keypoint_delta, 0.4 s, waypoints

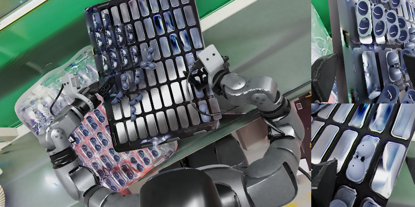R -7 720 193, -57 61 55, 77 15 62, 80. L -282 710 149, 39 55 73, 79 -61 4, 80. Camera 864, -17 98 11, 98 18 0

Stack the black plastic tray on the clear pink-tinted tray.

R471498500490493482479499493 L483497481495490509500496506
